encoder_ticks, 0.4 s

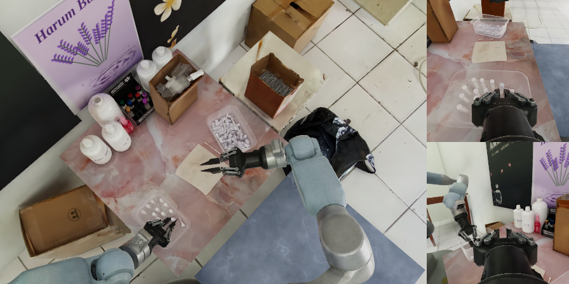R joints -151 -13 81 64 98 32 -82, 436 -381 177, 32 93 -19, 94 -34 -9, 18. L joints -22 -79 84 -105 -98 21 -34, 352 -227 26, 25 -59 -76, -92 -39 0, 12. Camera 213 -298 1233, 26 -13 -96, -44 -90 0
330,1904,2970,2775,3167,2416,1110,18,1802,1147,3002,856,935,2285,1666,12

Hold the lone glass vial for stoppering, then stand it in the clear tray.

330,1904,2970,2775,3167,2416,1110,18,1821,1148,3002,867,952,2286,1671,0
